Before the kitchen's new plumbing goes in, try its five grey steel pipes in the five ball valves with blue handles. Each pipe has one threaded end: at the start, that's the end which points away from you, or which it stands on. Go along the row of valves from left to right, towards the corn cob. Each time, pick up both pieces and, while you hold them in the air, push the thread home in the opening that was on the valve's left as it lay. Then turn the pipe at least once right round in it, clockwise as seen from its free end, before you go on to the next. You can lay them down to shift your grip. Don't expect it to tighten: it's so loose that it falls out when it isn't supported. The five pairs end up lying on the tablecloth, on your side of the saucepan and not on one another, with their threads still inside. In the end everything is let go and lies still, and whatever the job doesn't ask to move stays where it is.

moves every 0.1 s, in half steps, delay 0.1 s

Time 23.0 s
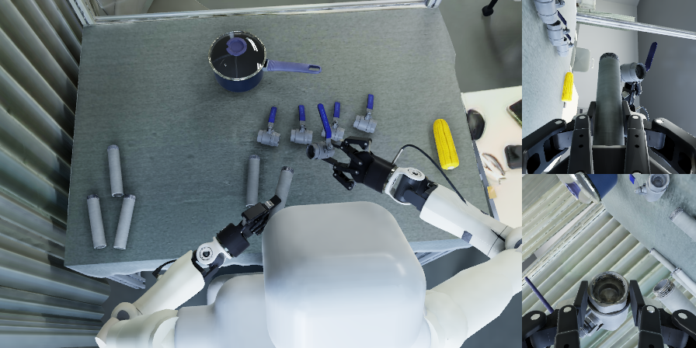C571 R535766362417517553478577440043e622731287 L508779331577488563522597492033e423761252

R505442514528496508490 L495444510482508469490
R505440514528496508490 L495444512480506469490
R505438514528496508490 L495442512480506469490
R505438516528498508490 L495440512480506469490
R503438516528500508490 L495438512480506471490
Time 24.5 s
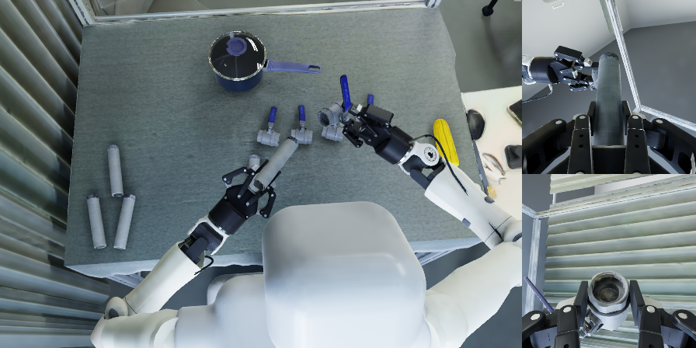C571 R538727371417469546467594503043e620730292 L504738340567469568574525438033e422760255

R501436510530506504490 L495434514480506469490
R501438510530508504490 L495434514480504469490
R499440510530508504490 L495434514480504469490
R499442508528508504490e482520507 L497436512482504467490
R497444508528508502490e480524505 L495438512482502467490
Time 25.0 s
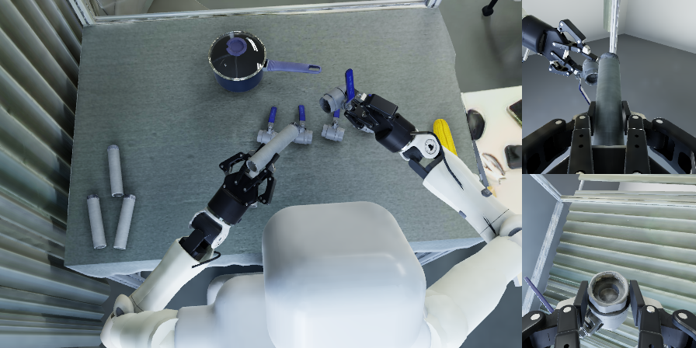C571 R538714373420458542467590528043e617731295 L503724344560467573574489434033e427762257

R498452504528510502490 L495440512480502467490
R498454504528512502490 L495440512480502467490
R496456502526512502490 L495444510482502467490
R494458500526512500490e478522505 L497448508484502467490
R492464495526512498490e474528502 L497452508482502467490
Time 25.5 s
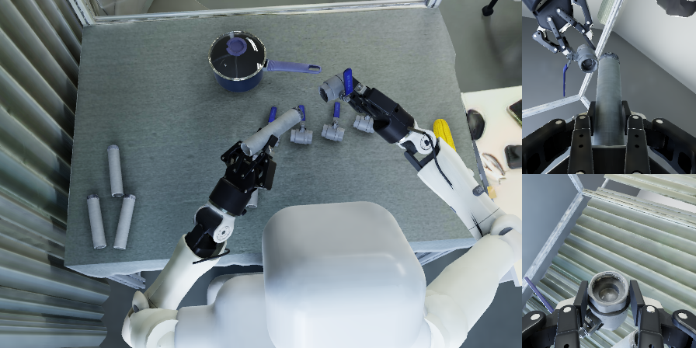C571 R536706374423450539474581552043e613735296 L501713348551467579565454439033e437766260

R490468493526512500490 L497454508482502465490
R489476491524510498490 L496460506484502465490
R489480489520510497490 L498468502486502469490
R493482492514508499490e480524495 L498476500491500479490
R491484489508502503490e478526493 L498482498493500484490
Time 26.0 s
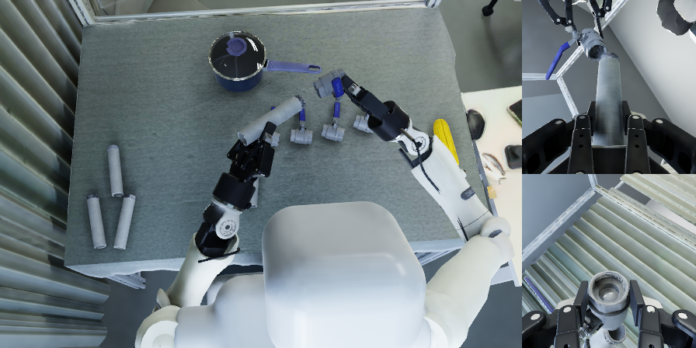C571 R534703373424447538484572568043e609739296 L500706350543468584549430448033e449768261

R491488489 L498486498493500482490
R489490487 L498488498493500482490
R491488487 L498488498493500482490
R495488492e490512495 L498488498499500490490
R498488496e490510497 L498490498
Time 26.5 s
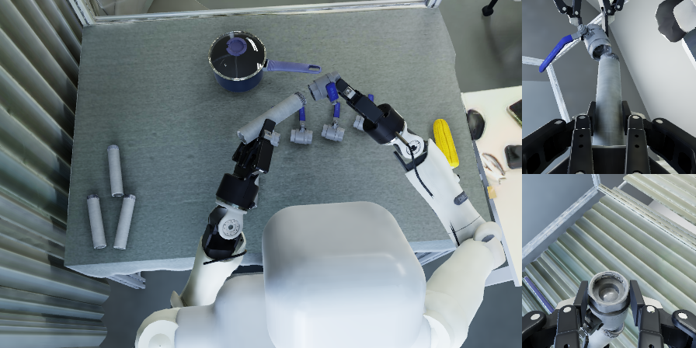C571 R531703372424446538483571568043e607743295 L500705350539469587539420454033e456769260

R500488496 L498490498
R500490496 L498490496
R500490496 L498490496
R500488496 L498492496
R500490496 L500494498
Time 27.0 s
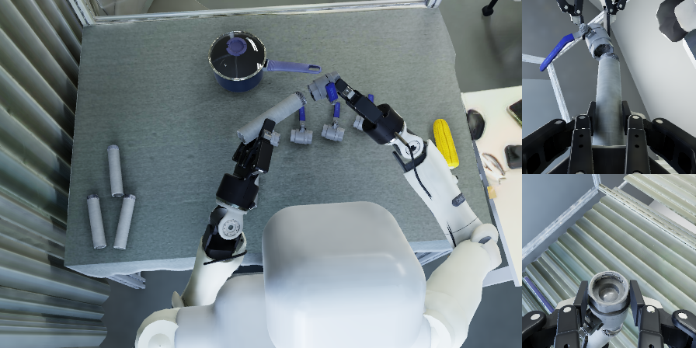C571 R531702371425446537482571568043e606744295 L500705350539468587538420454033e456769260

R502494498 L500496500
hold
hold
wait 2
R502500498 L510496503498500496490
R504502498500504500490 L522496505499500492490
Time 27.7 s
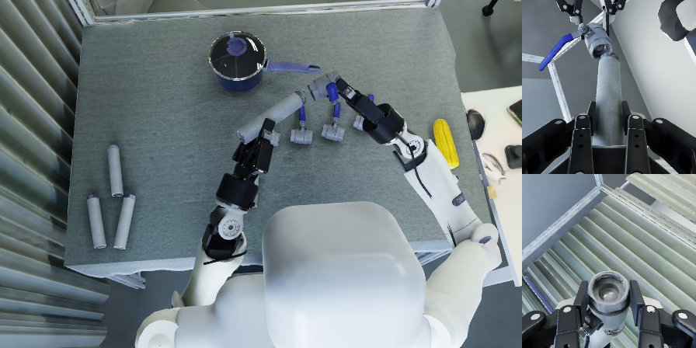C571 R532701371425445537482571569043e606744294 L500704350538468587538420453033e457769261

R504502498 L526496506
R500504498 L520498505
Re486516493 L514496503e495496516
Re484518493 L510494499e491498515
R498506500496494504490 L510494499500504500490
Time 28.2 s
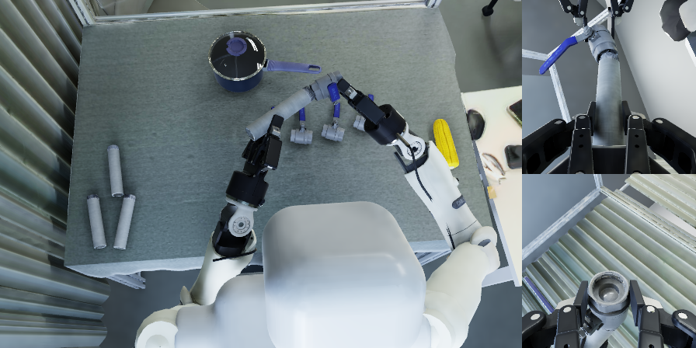C571 R532701371426445538483570569043e604745294 L504703351537467587536419454033e460769263

R496508502494490506490 L510496501
R497508508493488510490 L510502507502504498490
R495508508491484513490e465520508 L509504509504506496490
R496508506494490508490e468522502 L504504506
R498508506494492508490 L502504506500504498490
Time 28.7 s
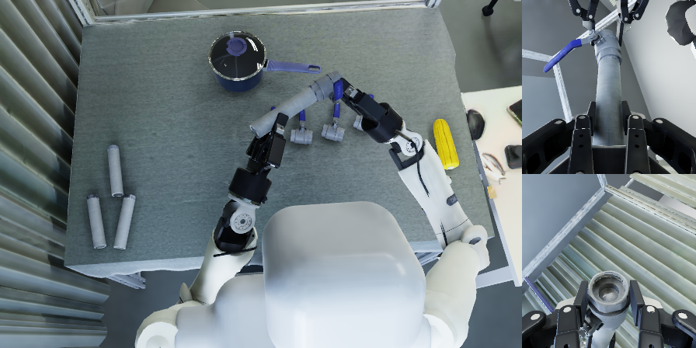C571 R532702372427441533470572563043e600747295 L506702352540464585532419451033e460768264

R498510506491488509490 L503508510502504496490
R496508506494492508490 L503506508
R496504502e480514499 L500504504e490498505
Re484512497 Le488498505
R498502498
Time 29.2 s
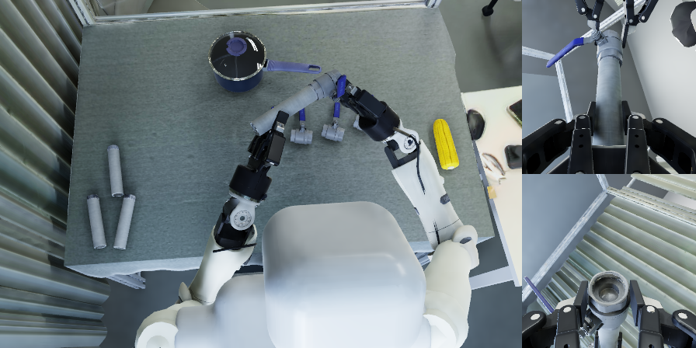C571 R532703373428439532464573558043e597749295 L506703354540462583530419449033e459768264

R498502498
R498502498
hold
hold
hold
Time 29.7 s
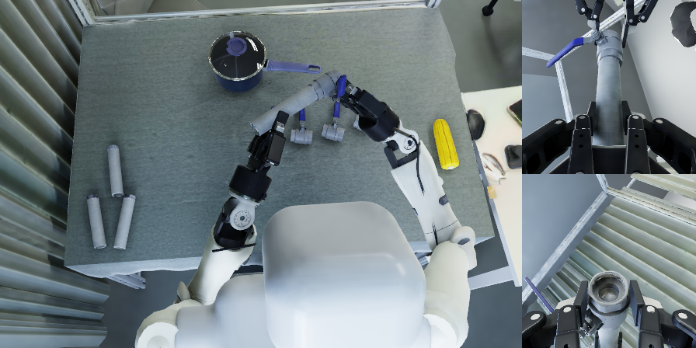C571 R532703373428439533464573558043e597750295 L507703354540463583530419449033e458768265

hold
R498504498496498496490 L500504498508500506490
R498506498491500491490 L500506498515500511490
R502510496485500489490 L502510498523500516490
R504514496483502489490 L504514496527500520490
R506518496481502487490 L506518496529500522490
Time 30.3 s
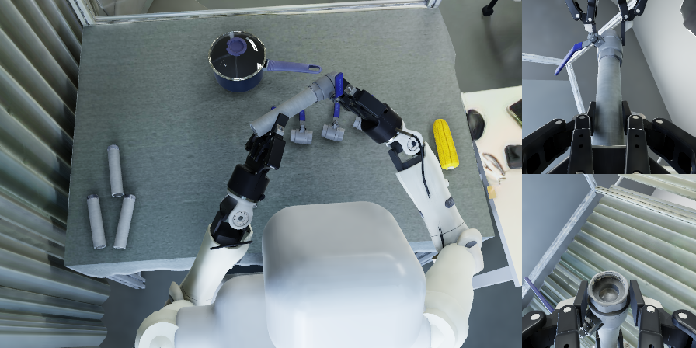C571 R531705372424447538469581550043e601748293 L507705353544454577538432438033e452768265

R508520495479502487490 L508520495531502522490
R512522493479502487490 L512522493533502522490
R514524493481502487490 L512522493533502524490
R515524491481504487490 L514524493533502522490
R515524491479504487490 L515524491533500522490
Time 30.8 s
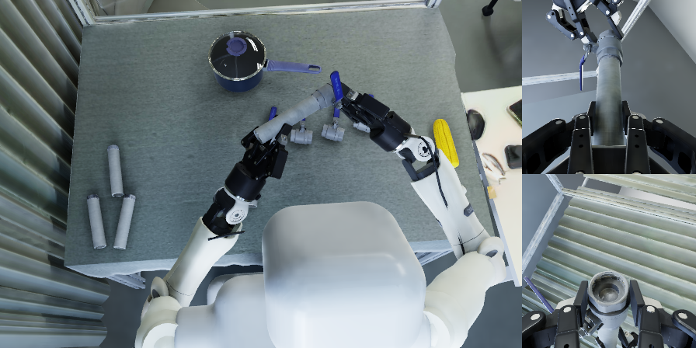C571 R534711371419465548480592535043e610745288 L509711351555443561549462421033e443766268

R517526489481504487490 L517524491533500522490
R519526489481504487490 L517524491533502522490
R519526489481502487490 L517526491533502522490
R519526487481502487490 L517526489533502520490
R519526487481504487490 L517526489533502520490
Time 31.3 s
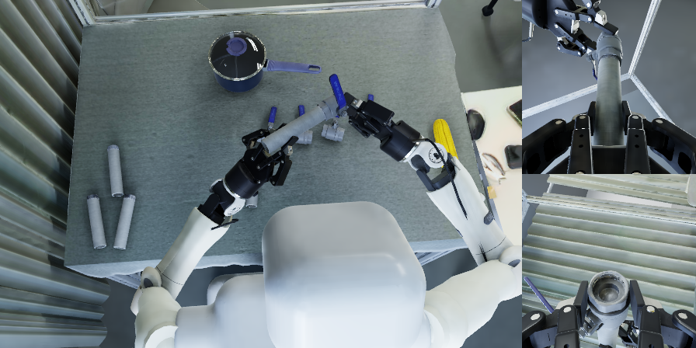C571 R538718368417484554492598517043e618740282 L513718348567439543553498415033e439763273

R519528487481504487490 L517526489533502520490
R519528487481504487490 L517528489533502520490
R519528487481504489490 L517528489533502520490
R519528487483504489490 L519528489533500520490
R519528489483504489490 L519528489533500520490
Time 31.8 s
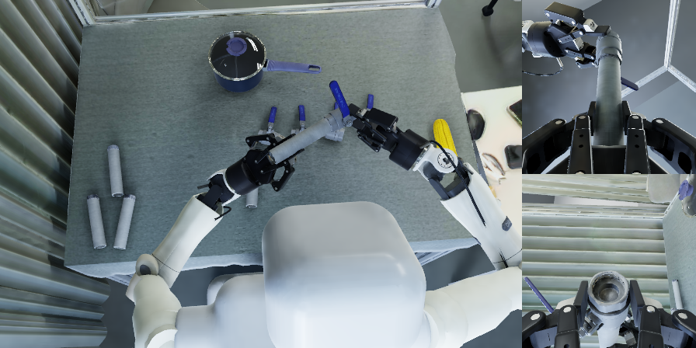C571 R542726364419503558504600500043e624734278 L517726344578442524549534420033e437759279

R519530487481504489490 L517528491533502520490
R519528487483504489490 L517528491535502520490
R519530487483504489490 L517530491535500520490
R519530487483504489490 L517530491533500518490
R519530487483502489490 L517530491533502518490
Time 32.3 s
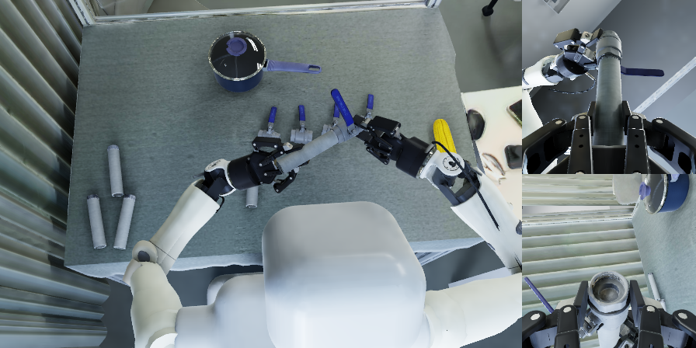C571 R547734361422521558514598483043e628729275 L521735341588453506540565435033e435756286

R519530489483504491490 L516528493535502518490
R517530489483504491490 L514528493535500518490
R517532489483504489490 L514530493535500518490
R517532489483504491490 L514530493535502518490
R517530489483506491490 L514528495535502518490
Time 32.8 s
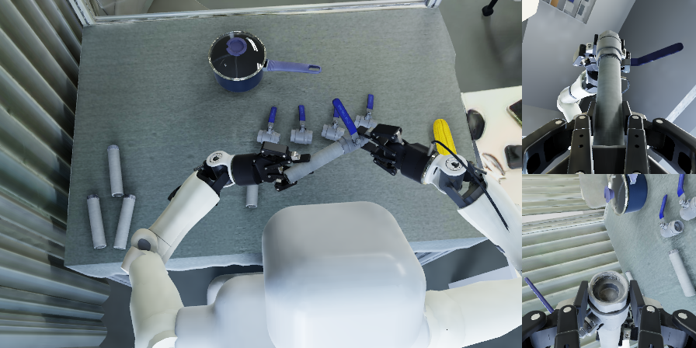C571 R551743358426538556522592467043e631725274 L525744339595469492525588460033e435752291

R517532489483506491490 L514530495535502516490
R515532489482504493490 L512530495535502516490
R517534489482506493490 L512530497533502516490
R517534491482506493490 L512530497533502516490
R517534491482506493490 L514530499535502516490
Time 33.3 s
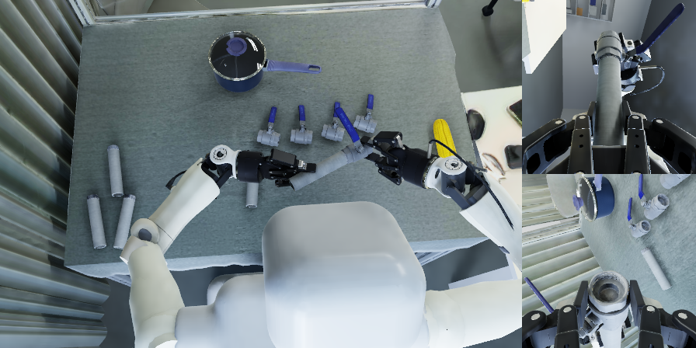C571 R555752354432552552527583452043e632723274 L528753338598489483509599490033e436749295

R516534493482506493490 L514530501535502516490
R516534493482506493490e504484506 L512530501535502516490
R514532493482506493490e505484508 L512528501535502514490e508498506
R516532495484506493490 L512528501537504514490e510498507
R516532495484508495490 L514528501535502512490
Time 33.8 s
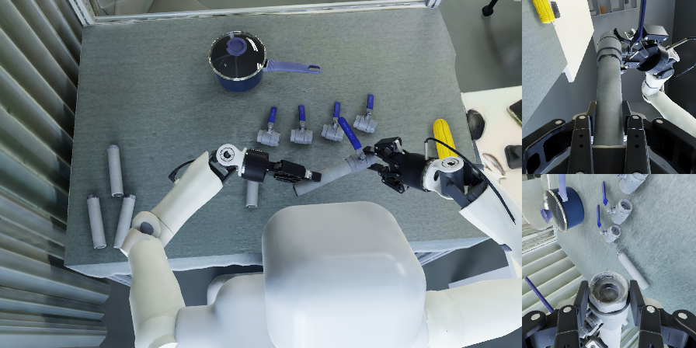C571 R559761352439564546529573438043e632721275 L531763338597511479494597524033e436746298

R514534495484508495490 L514530503535502512490
R514534495484508495490e501490510 L512530503535504514490
R512536495484508497490e501486514 L512530503535504514490
R514534497484506497490 L512528503535504512490
R512534497484506497490 L512528503535504510490
